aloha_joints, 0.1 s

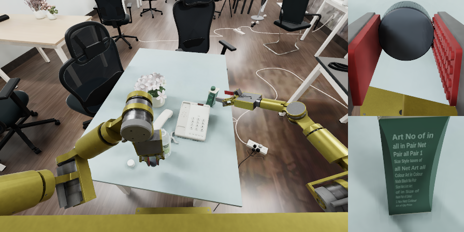R joints -68 69 -109 74 -103 38 -58, 701 -272 110, 68 62 -40, 68 -74 0, 75. L joints -122 -109 158 -102 -30 127 -92, 326 85 80, 0 0 -100, 11 -99 -1, 30. Torso joints 187. Base. Head 0 50. Camera 63 2 685, 65 -1 -76, -1 -100 0
[-2.137, -1.897, 2.755, -1.772, -0.521, 2.223, -1.614, 0.36, -1.191, 1.202, -1.908, 1.287, -1.797, 0.661, -1.014, 0.90, 0.187, 0.000, 0.000, 0.000, 0.000, 0.873]

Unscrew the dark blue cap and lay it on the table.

[-2.126, -1.888, 2.766, -1.772, -0.509, 2.202, -1.612, 0.27, -1.167, 1.238, -1.899, 1.220, -1.758, 0.669, -1.101, 0.89, 0.187, 0.000, 0.000, 0.001, -0.001, 0.872]
